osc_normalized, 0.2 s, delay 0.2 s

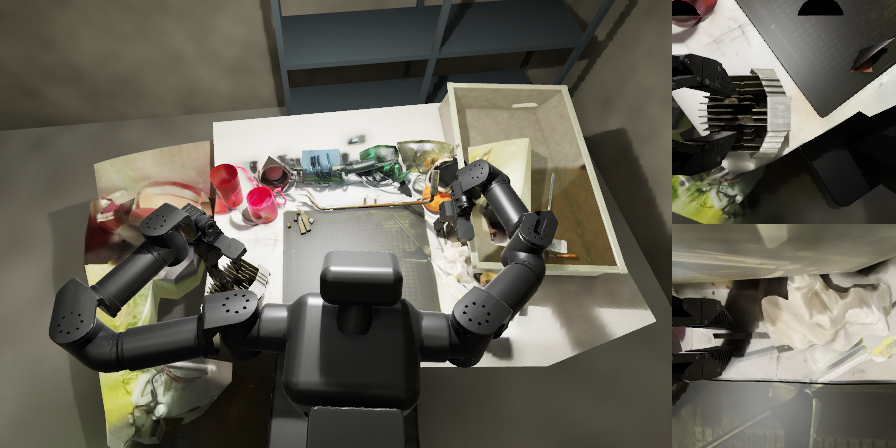R 483 -336 15, 7 -4 -100, -8 100 -4, 22. L 232 361 173, -8 -10 -99, -85 52 1, 49. Camera -190 30 1275, 47 2 -88, 4 -100 0

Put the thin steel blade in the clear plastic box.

[-0.001, -0.001, 0.001, 0.000, 0.000, 0.000, 0.89, 0.000, 0.000, 0.000, 0.000, 0.000, 0.000, 0.09]
